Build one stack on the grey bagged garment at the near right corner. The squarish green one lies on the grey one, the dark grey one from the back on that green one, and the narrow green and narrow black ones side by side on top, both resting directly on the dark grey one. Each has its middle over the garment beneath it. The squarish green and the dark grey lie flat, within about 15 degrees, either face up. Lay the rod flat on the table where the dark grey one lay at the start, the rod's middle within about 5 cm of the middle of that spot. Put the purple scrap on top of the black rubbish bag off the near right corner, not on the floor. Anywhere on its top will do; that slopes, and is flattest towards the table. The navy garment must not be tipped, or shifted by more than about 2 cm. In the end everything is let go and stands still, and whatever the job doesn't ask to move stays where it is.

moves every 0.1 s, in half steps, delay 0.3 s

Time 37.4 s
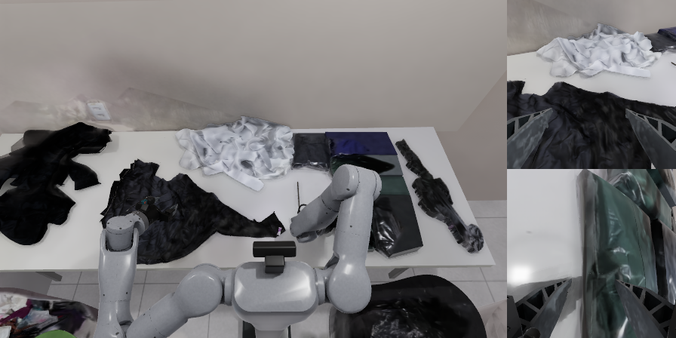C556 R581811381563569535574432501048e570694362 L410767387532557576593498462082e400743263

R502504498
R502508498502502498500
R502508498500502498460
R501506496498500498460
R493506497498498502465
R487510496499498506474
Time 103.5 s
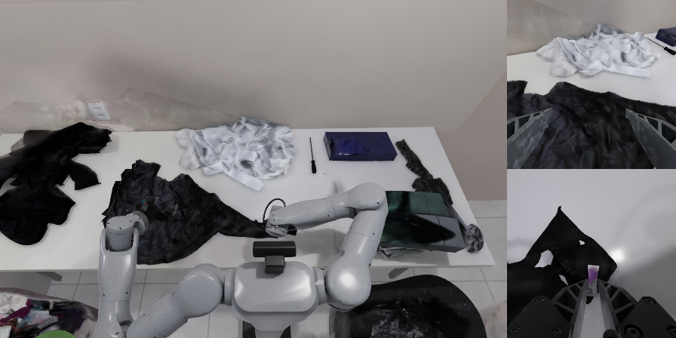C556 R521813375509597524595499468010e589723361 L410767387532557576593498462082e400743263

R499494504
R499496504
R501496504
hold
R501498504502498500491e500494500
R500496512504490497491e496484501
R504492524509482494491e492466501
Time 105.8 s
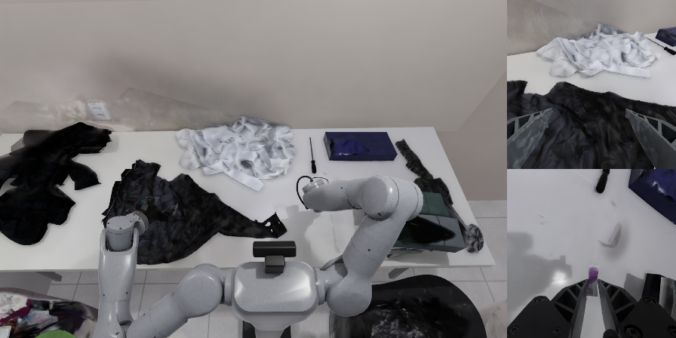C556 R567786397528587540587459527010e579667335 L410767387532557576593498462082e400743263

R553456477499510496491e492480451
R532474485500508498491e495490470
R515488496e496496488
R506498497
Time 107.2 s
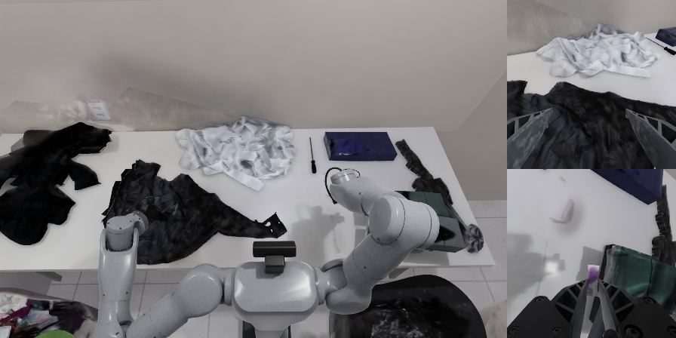C556 R594768390537588531589457514010e577657314 L410767387532557576593498462082e400743263

R607474463506528523491e524502460
R613474448508530525491e525504455
R615476431506532527491e527506453
R610478416506534527491e527508453
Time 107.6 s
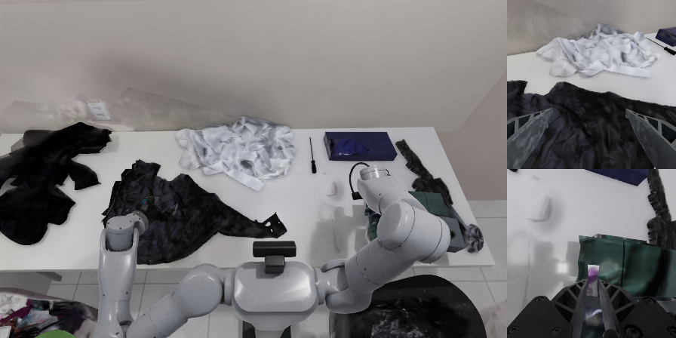C556 R611764387529592528595470500010e580657308 L410767387532557576593498462082e400743263

R604482404506534527491e527510453
R592488392507532529491e525512453
R579494386507532529491e523512456
R564498382504530528491e522514458
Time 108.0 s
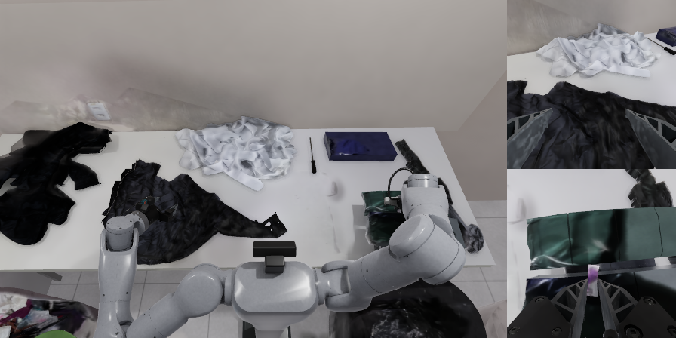C556 R632760372516595527597489478010e585658299 L410767387532557576593498462082e400743263

R549500387504528528491e520514460
R538502395504526526491e519514465
R526504407503524522491e515512469
R516506424505520517491e510510474
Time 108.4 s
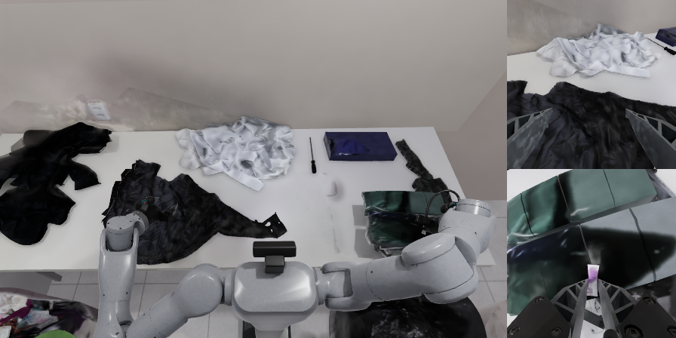C556 R646759349502596528591510459010e589660291 L410767387532557576593498462082e400743263

R509504444504514514491e509508482
R507504467501508508491e506506489
R504502487e503504495
hold
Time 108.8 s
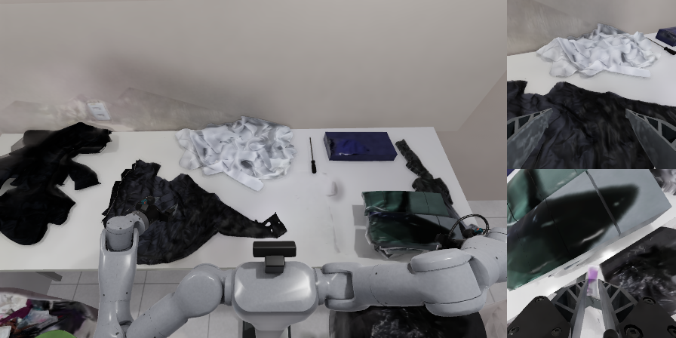C556 R650759333493595531582523447010e592662286 L410767387532557576593498462082e400743263

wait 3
R503506495498498498491e504502501
R515522490493496497491e515508506
R529546479487490494491e532518511
R542570469478484491491e549530516
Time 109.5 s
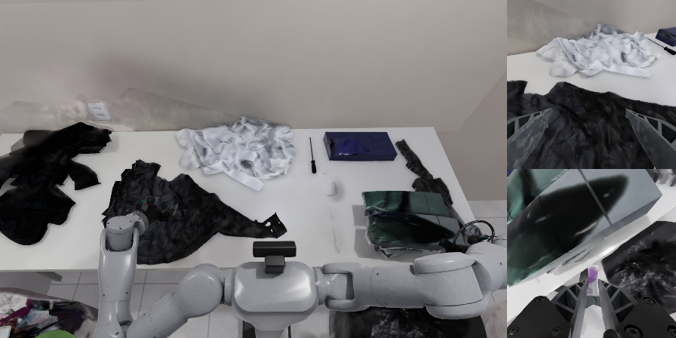C556 R651760329491595531579526445010e593663284 L410767387532557576593498462082e400743263

R553590461474480488491e562540520
R562608460471476486491e571554525
R568622457468470487491e577568528
R570636456467464485491e582582531
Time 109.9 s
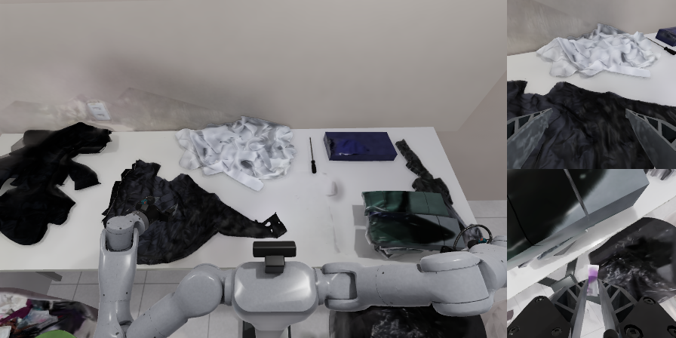C556 R658769324495598519585514449010e599667286 L410767387532557576593498462082e400743263

R571650460469460485491e578596532
R563660462470456487491e574610531
R555668467471452486491e566622530
R543676475476450488491e555632526
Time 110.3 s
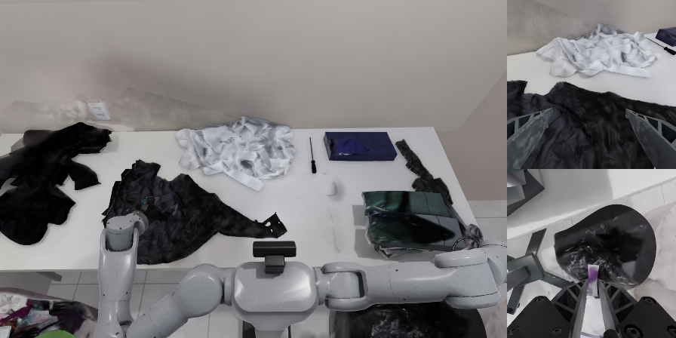C556 R674793313506600496595493469010e614681292 L410767387532557576593498462082e400743263

R525682482478448489491e542640522
R504684489483448493491e529644518
R483682497487448496491e514642512
R463678498489448498491e501640508
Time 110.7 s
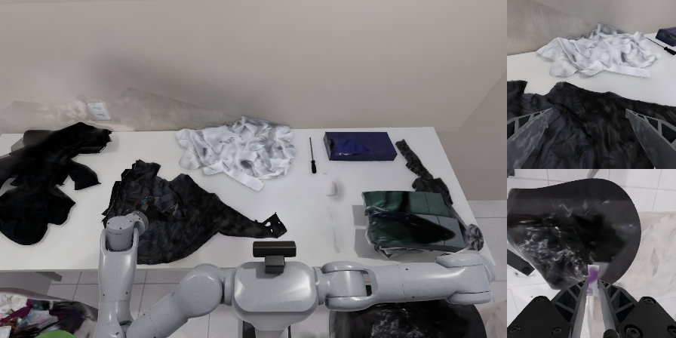C556 R687825306523595481597478507010e625704297 L410767387532557576593498462082e400743263

R444672505494450501491e488634504
R428660503497454505491e479624497
R418644495499460506491e472612492
R412626496501464506491e468596493
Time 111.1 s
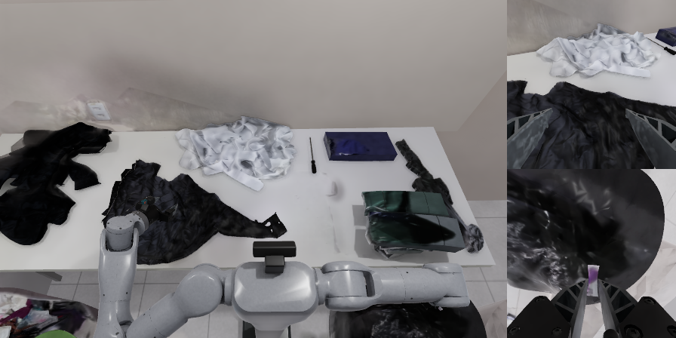C556 R687854305535592483587474541010e629728299 L410767387532557576593498462082e400743263

R415606499501470508491e468580493
R422586496501476508491e470564493
R443560497503484506491e477546494
R463536498503490504491e485526494
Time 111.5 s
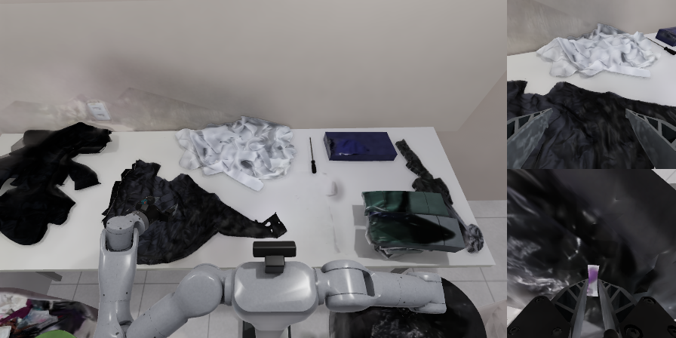C556 R674882307537593494571476567010e624750298 L410767387532557576593498462082e400743263

R485514496e493512497
R496504499
hold
hold
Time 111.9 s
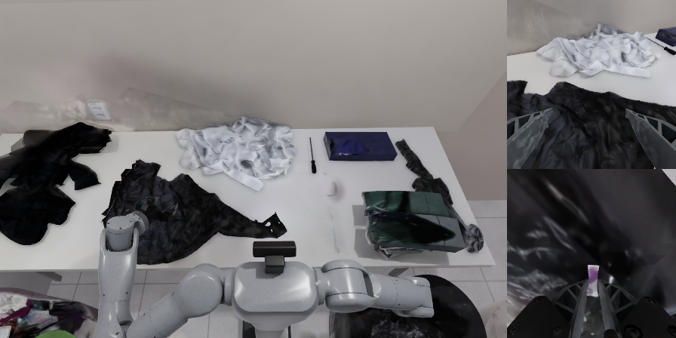C556 R662895306534594499562478575010e619759297 L410767387532557576593498462082e400743263

hold
R500500500500502500521
R500500500500502500521
R500500500500500500516
hold
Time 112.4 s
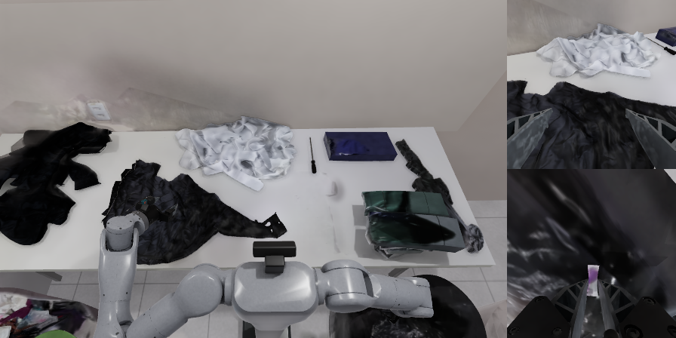C556 R662895306534594500562478576012e619760297 L410767387532557576593498462082e400743263

hold
hold
hold
R500488500
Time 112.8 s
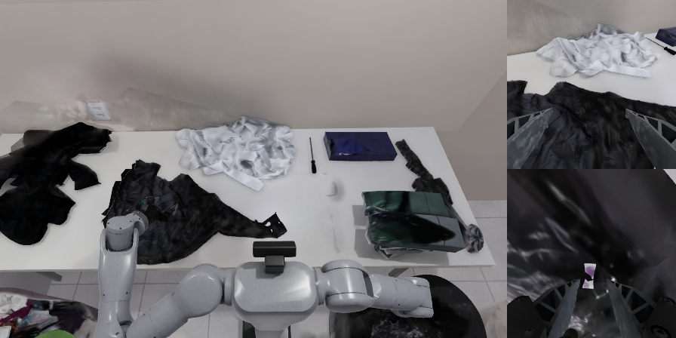C556 R662895306534594500562478575029e619759297 L410767387532557576593498462082e400743263

R500476500
R504472501
R506470501500500498527
R504470501500500498527e513470482
R504468501500500500516e513468482
R505466493
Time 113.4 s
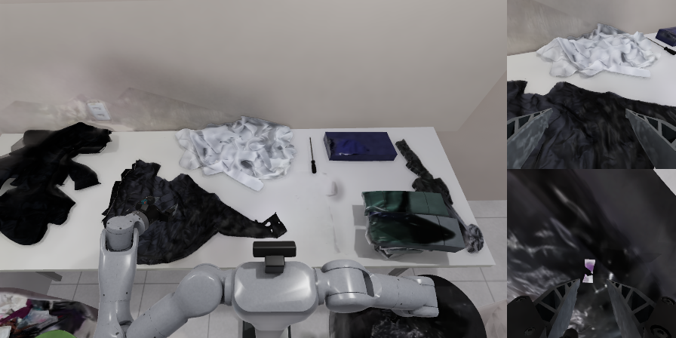C556 R661891306534594499562478576035e621755297 L410767387532557576593498462082e400743263

R505466491
R506472499
R504474501500500498527
R504470501500502498527
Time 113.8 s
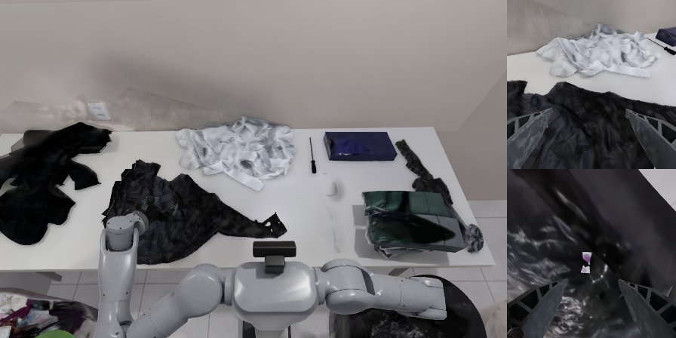C556 R661886306534594499562478576056e624750295 L410767387532557576593498462082e400743263

R504466501500500500516
R506466501
R504466499
R504474499
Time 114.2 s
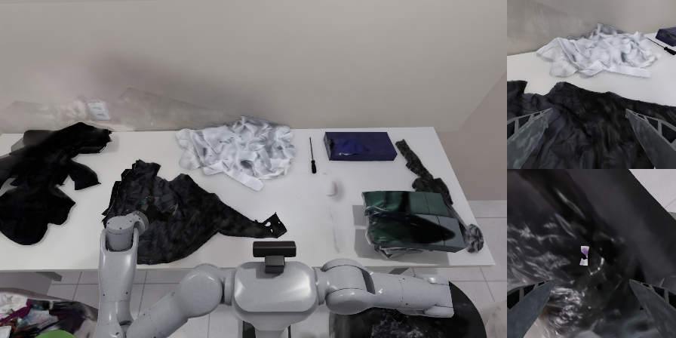C556 R661881306534594499562478575080e626745295 L410767387532557576593498462082e400743263

R504484499
R504494499
hold
hold
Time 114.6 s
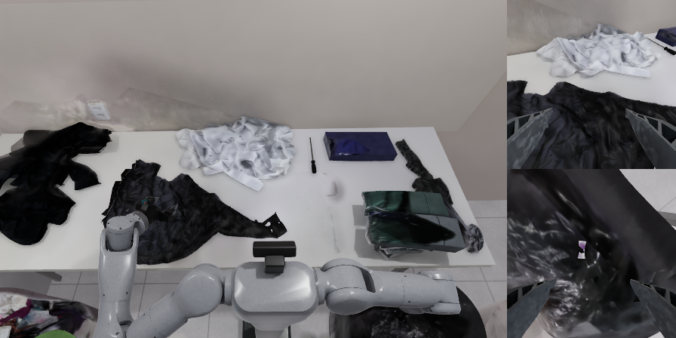C556 R662875307534594499562478576082e627739296 L410767387532557576593498462082e400743263

hold
hold
hold
hold
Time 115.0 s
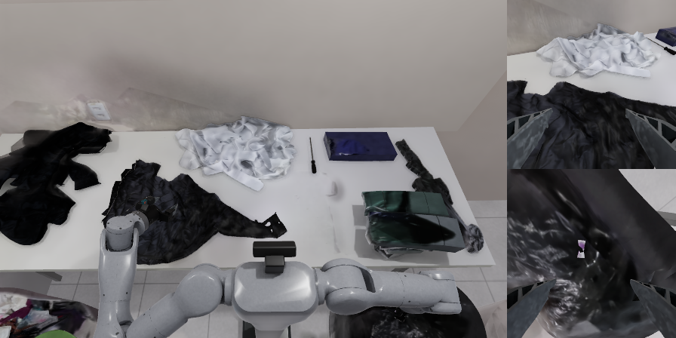C556 R662875307534594499562478576082e627738296 L410767387532557576593498462082e400743263

hold
hold
hold
hold
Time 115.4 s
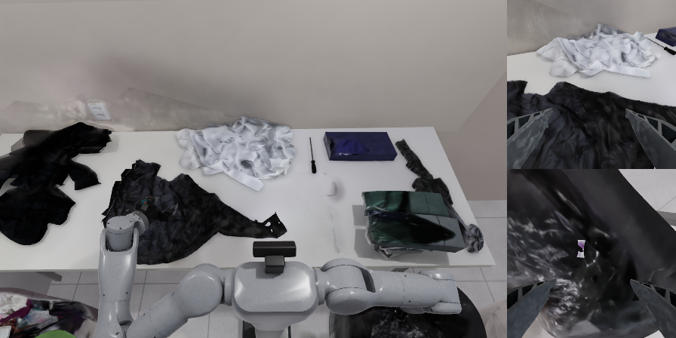C556 R662875307534594499562478576082e627738296 L410767387532557576593498462082e400743263

hold
hold
hold
hold
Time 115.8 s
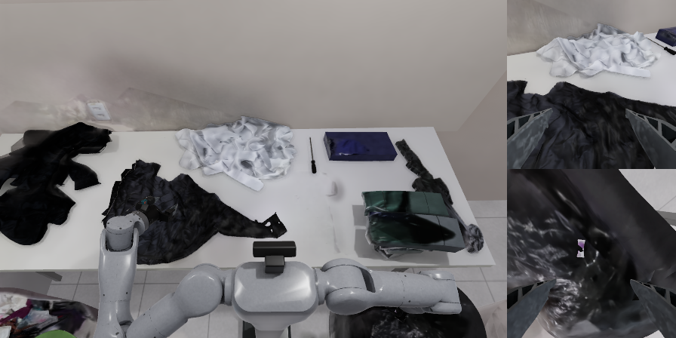C556 R662875307534594499562478576082e627738296 L410767387532557576593498462082e400743263

done
